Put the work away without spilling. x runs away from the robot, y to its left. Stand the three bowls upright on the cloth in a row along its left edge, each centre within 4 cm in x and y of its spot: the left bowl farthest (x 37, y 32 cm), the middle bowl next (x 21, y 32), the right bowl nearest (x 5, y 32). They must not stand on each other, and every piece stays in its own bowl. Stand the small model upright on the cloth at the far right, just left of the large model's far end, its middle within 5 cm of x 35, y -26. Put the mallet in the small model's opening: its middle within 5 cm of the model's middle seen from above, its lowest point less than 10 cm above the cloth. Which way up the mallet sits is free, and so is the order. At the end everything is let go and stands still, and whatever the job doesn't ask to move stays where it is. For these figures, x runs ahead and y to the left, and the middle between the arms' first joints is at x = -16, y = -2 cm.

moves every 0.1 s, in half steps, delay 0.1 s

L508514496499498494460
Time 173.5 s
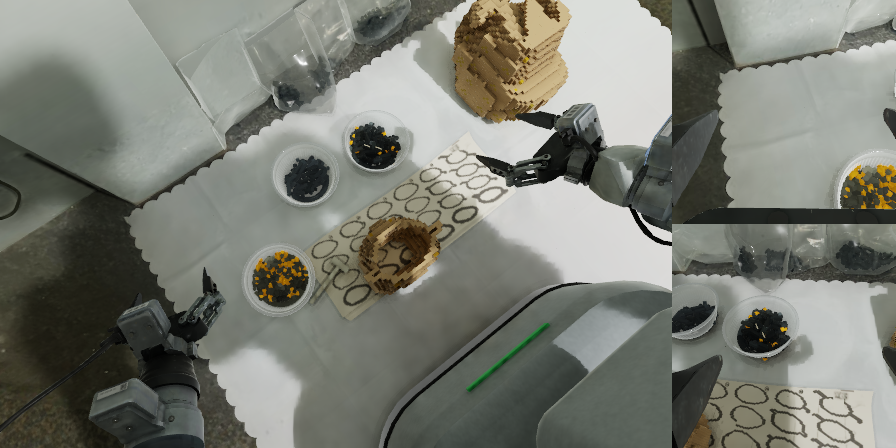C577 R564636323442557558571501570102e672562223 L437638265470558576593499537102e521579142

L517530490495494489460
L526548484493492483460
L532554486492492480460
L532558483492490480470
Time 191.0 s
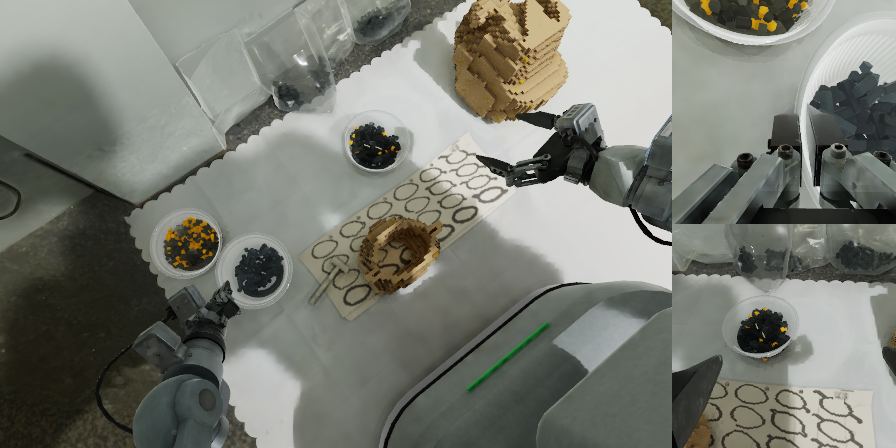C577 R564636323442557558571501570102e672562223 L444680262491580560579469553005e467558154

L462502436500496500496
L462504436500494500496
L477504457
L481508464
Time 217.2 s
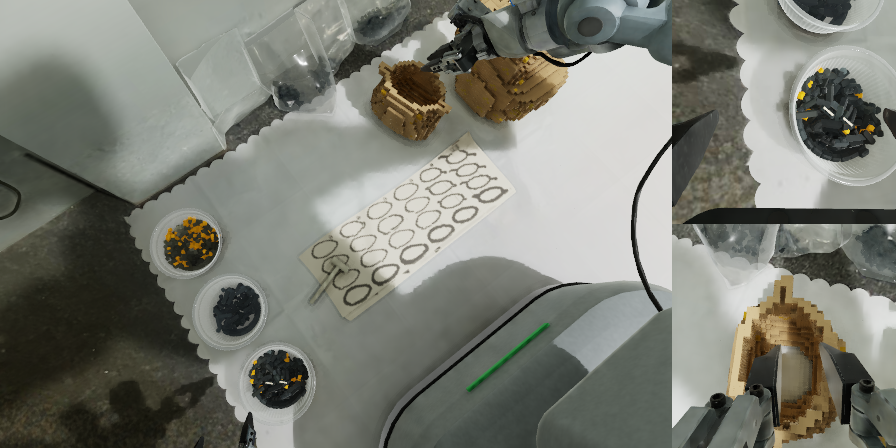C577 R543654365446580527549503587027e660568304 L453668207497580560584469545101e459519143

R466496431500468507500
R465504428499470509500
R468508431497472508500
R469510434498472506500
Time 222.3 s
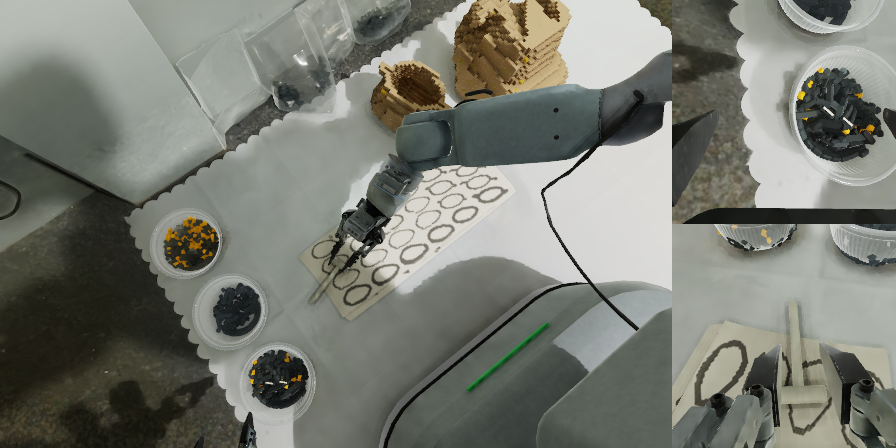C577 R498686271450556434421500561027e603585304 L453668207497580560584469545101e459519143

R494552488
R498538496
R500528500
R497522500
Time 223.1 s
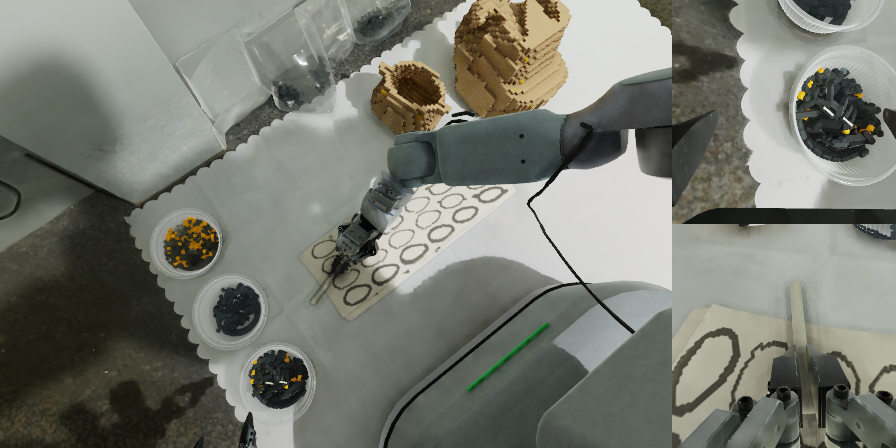C577 R497695268450557434421501561008e594586299 L453668207497580560584469545101e459519143

R499500504500500500494
R499500504500500500494
R499488504
R498476503
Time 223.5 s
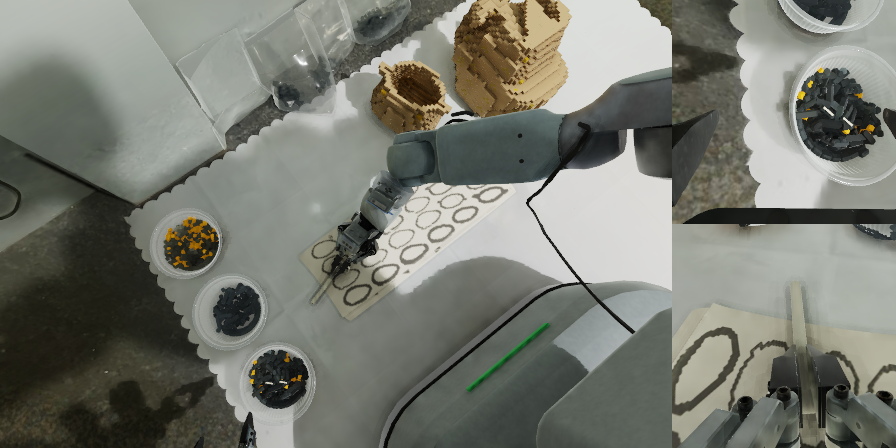C577 R497694268450557434421501561008e596586300 L453668207497580560584469545101e459519143

R497460500
R495450494
R496466492
R496484492
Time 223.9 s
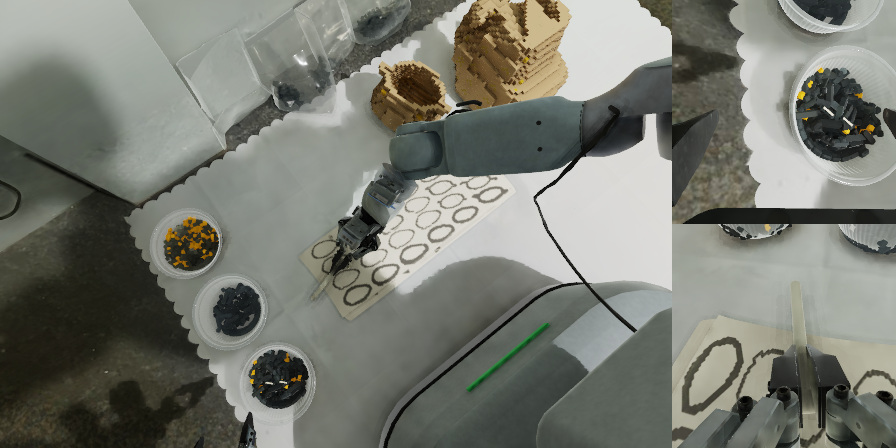C577 R497688269450557435421500561008e601585303 L453668207497580560584469545101e459519143

R499496494
R499496494
R499496494
hold
hold
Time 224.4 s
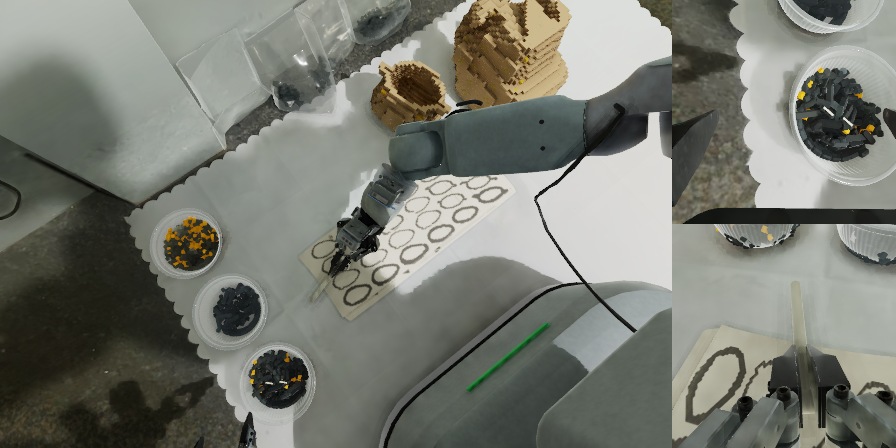C577 R497687268450557434420500561008e602585304 L453668207497580560584469545101e459519143

hold
R508490516504500498494
R516482533508500496494
R520472551512500494494
R519464556512500494494
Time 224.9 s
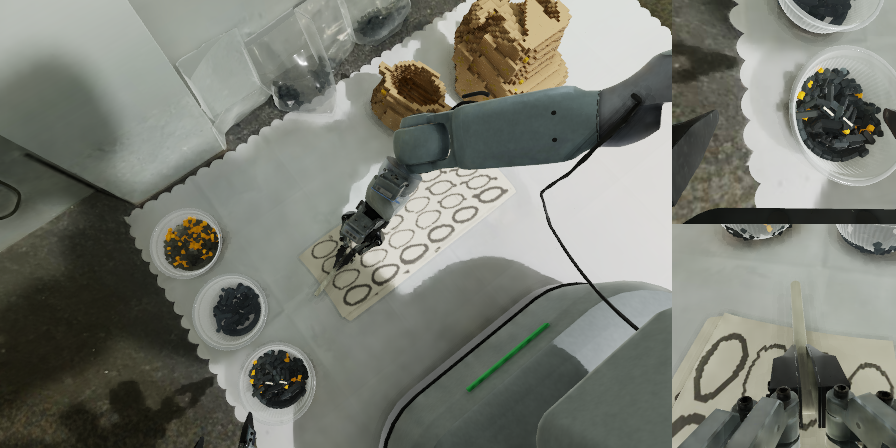C577 R500685275452562437421501561008e607583307 L453668207497580560584469545101e459519143

R521460557512498494494
R522460555510498493494
R521460557512500494494
R521460557513500492494
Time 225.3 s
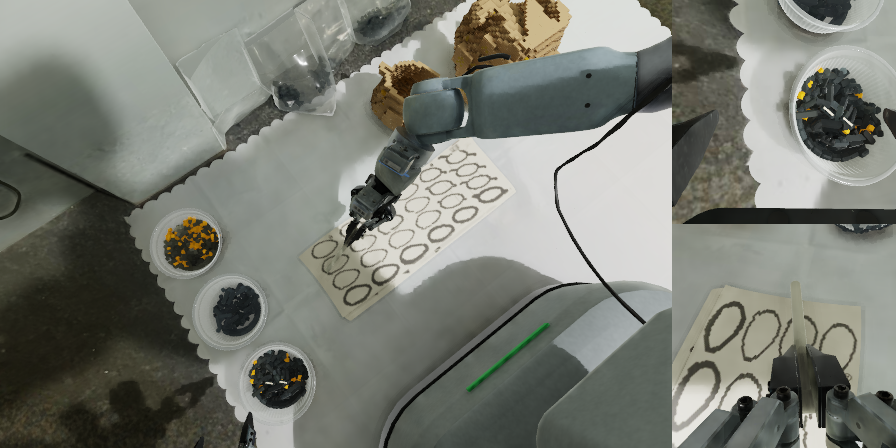C577 R506678286456569443421501562008e614578315 L453668207497580560584469545101e459519143

R523462558513500492494
R518460557512498494494
R523462558512498494494
R521462560513500492494
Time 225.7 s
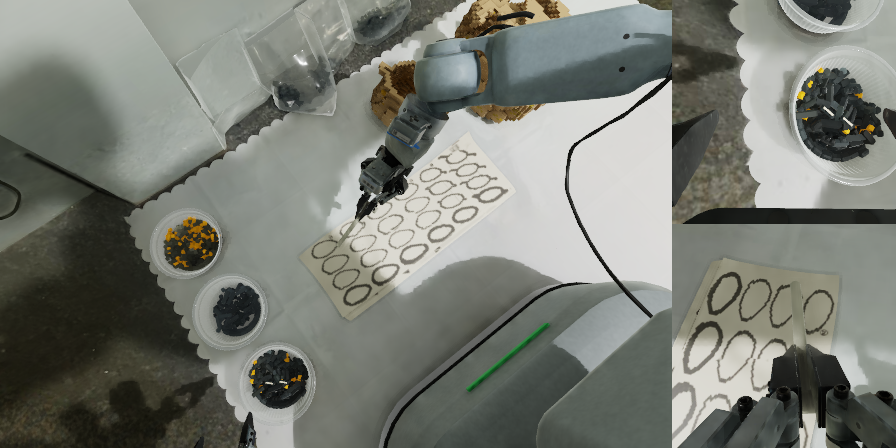C577 R511672296460575448421501561008e619572320 L453668207497580560584469545101e459519143

R524464559513500492494
R523462558512500494494
R523464561513500492494
R523464561513500492494
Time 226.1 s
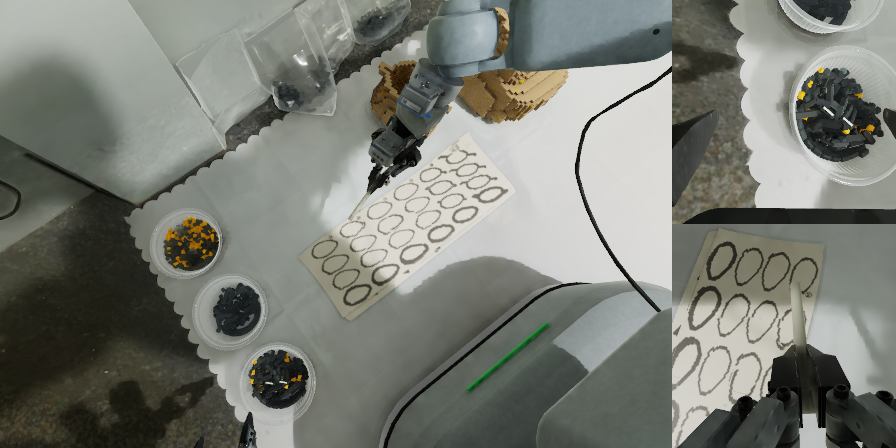C577 R517665310466583455422501562008e624565326 L453668207497580560584469545101e459519143

R521462560513498492494
R526464560511500491494
R524464559511500491494e513480512
R526466560513500492494e512480511
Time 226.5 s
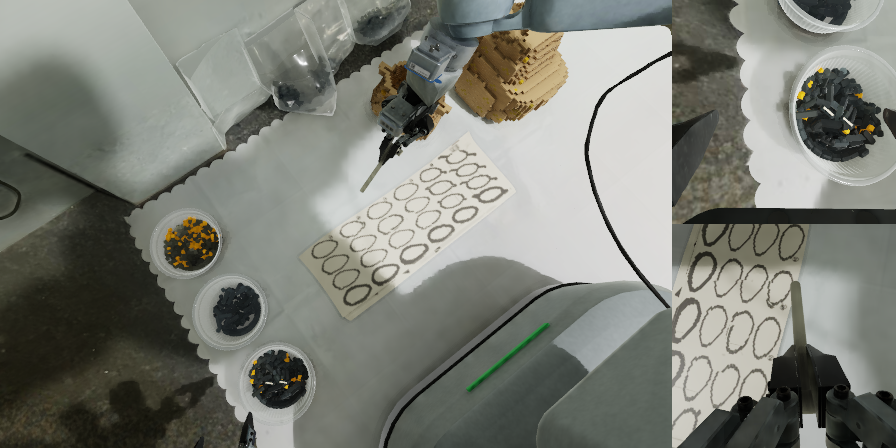C577 R523658322472588462421501562008e627560330 L453668207497580560584469545101e459519143

R520464558512500494494
R525464562513500492494
R525466562513500492494
R526468560511500491494
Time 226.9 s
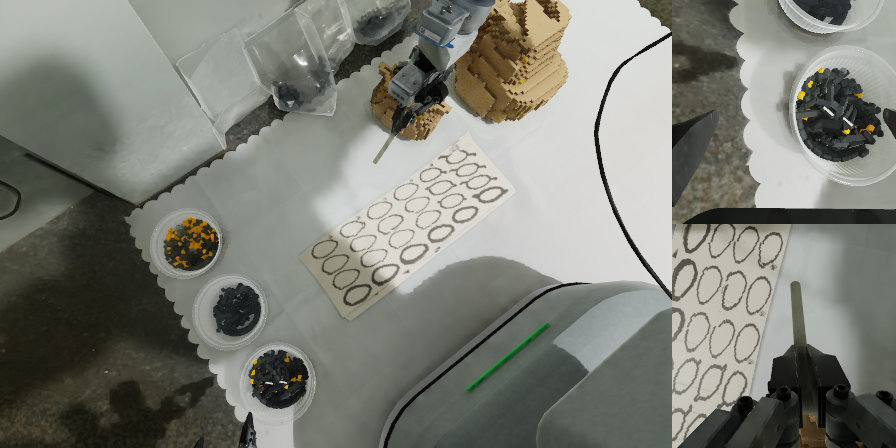C577 R528651334477592470422500562008e629555332 L453668207497580560584469545101e459519143

R527470561513500489494
R528470564514500490494
R530474565513500492494
R529478563511500491494
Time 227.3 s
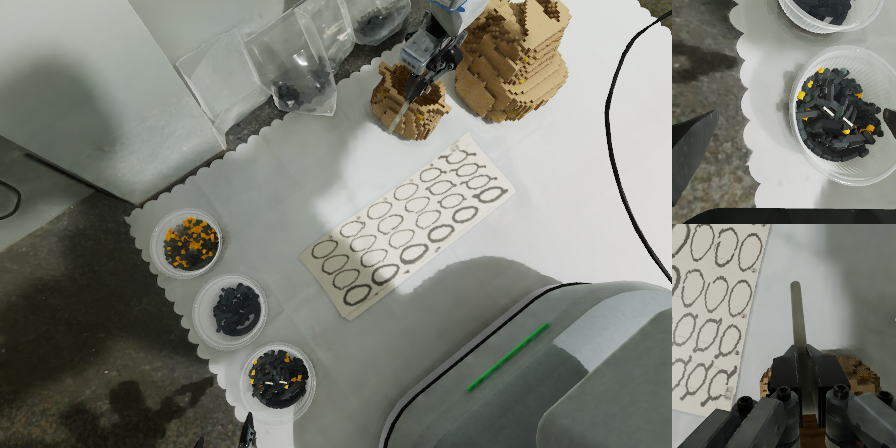C577 R534645346483596478422500562008e629549335 L453668207497580560584469545101e459519143

R531484566513500489494
R530488568514500490494
R519494543509502494494
R518500537506502495494e493474513
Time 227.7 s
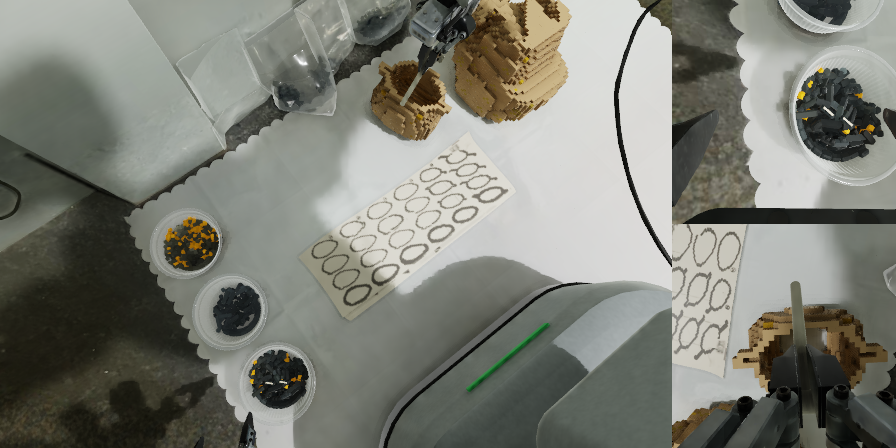C577 R539643357488598485422500562008e629546337 L453668207497580560584469545101e459519143

R521504540507500493494e491474513
R522502548510500493494
R513502529506500495494
R509504521
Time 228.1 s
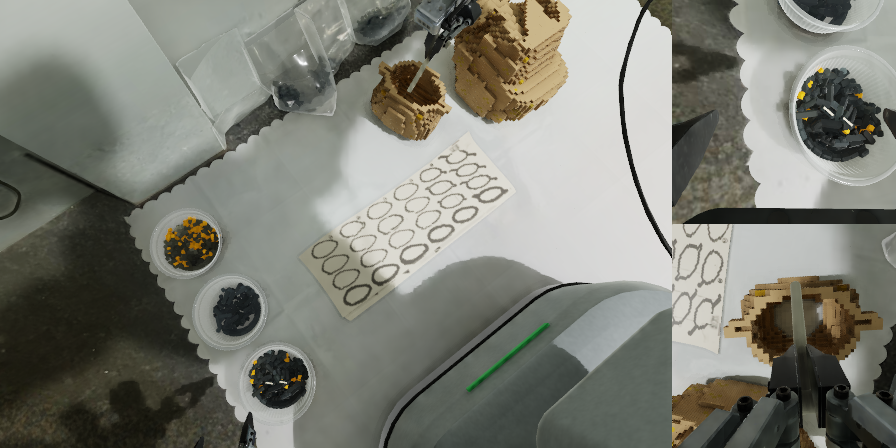C577 R542643364492599490422500563008e629542339 L453668207497580560584469545101e459519143

R508506520504500498494
R509508521
R506506519504500498494e491484509
R506506519e491482509
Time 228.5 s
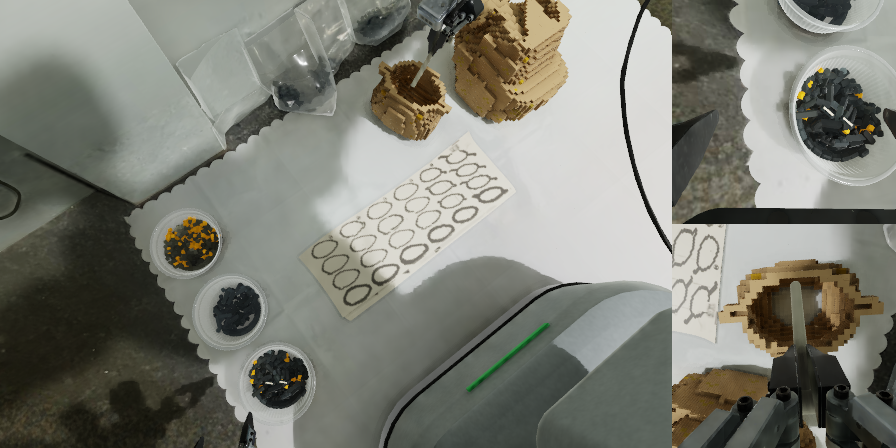C577 R544645367493599491422500563008e628542339 L453668207497580560584469545101e459519143

R506504519505500496494
R506506516
R503504512
R503502510
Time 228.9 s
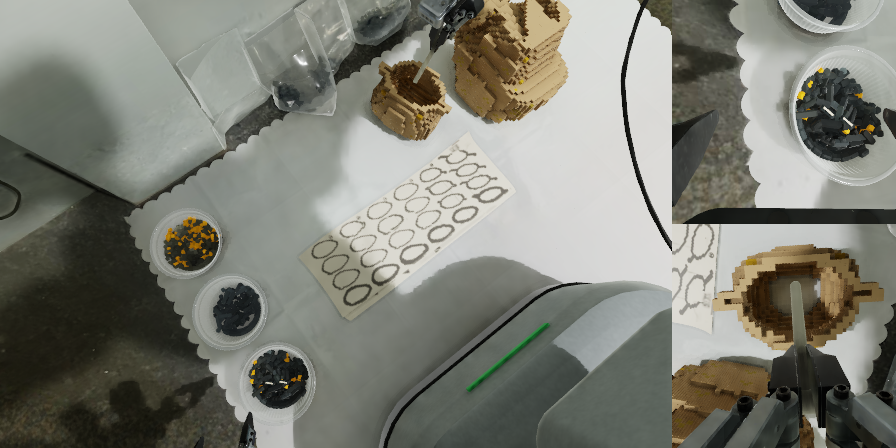C577 R545645370495600493422501563008e627540340 L453668207497580560584469545101e459519143

R500500507
R499500504
R499500504
hold
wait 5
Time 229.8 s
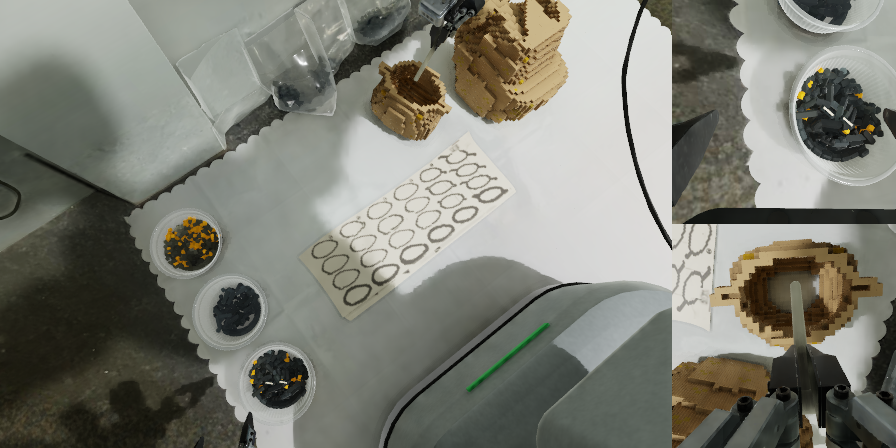C577 R545645371495600493422500563008e626540340 L453668207497580560584469545101e459519143

R497516498504500498494
R496532495506500495494
R495552487509500491494
R497562488510500490494
R496564485510500490494
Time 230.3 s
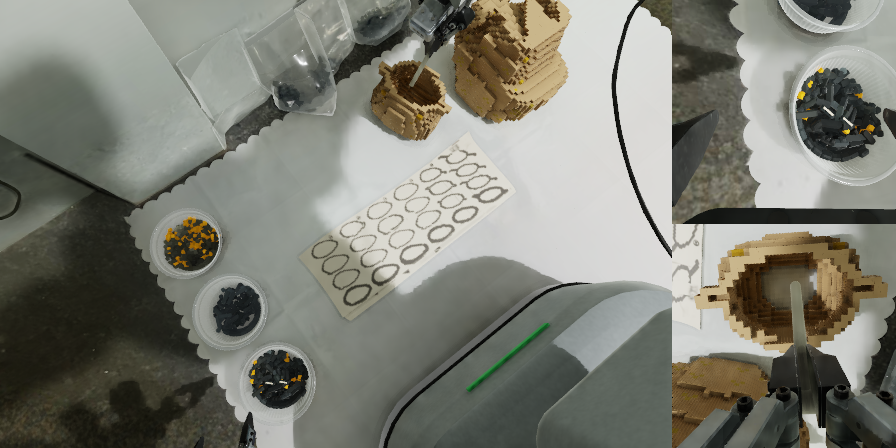C577 R544654370500600500422499562008e622543339 L453668207497580560584469545101e459519143

R498564486510500490494
R498564486509500491494
R499564487507502493494
R503540492505502493494
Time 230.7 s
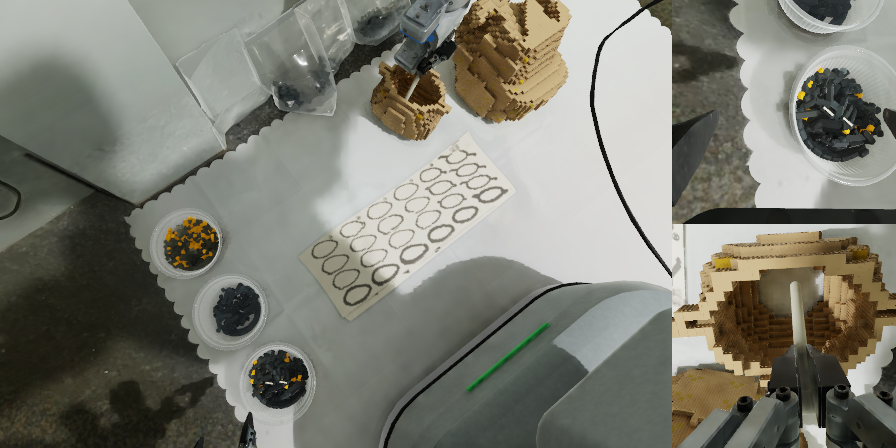C577 R542666368505600508422499562008e615549338 L453668207497580560584469545101e459519143

R507536497500502497494
R505536503
R507540500
R504526498
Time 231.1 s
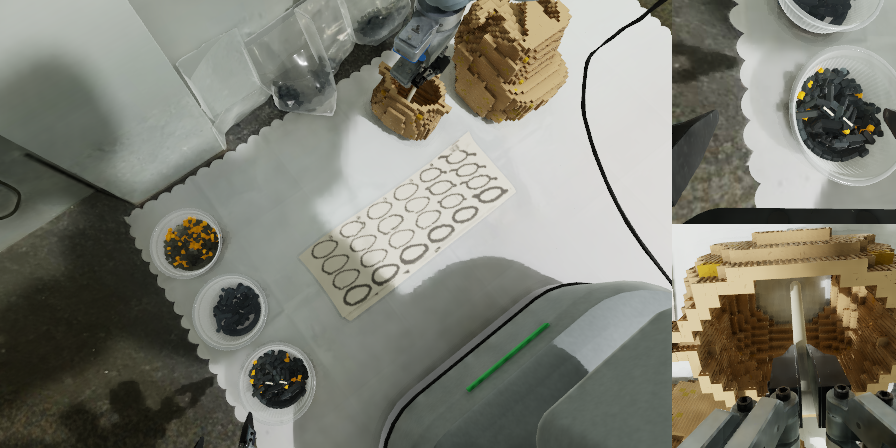C577 R543673368506600508422500563008e612552336 L453668207497580560584469545101e459519143

R504520498496500502494
R503520500
R504520501
R501516498
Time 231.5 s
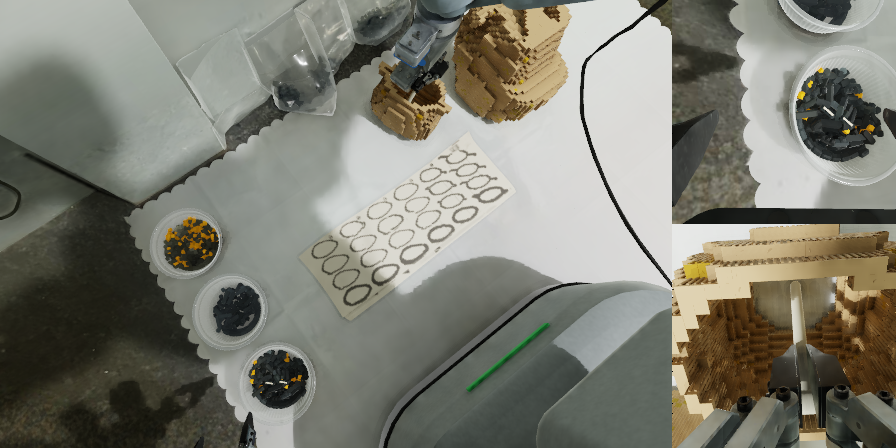C577 R543676368505600506422500562008e611554335 L453668207497580560584469545101e459519143

R503516500497502500494
R501516498
R503514500499502502494
R503508500499500502514
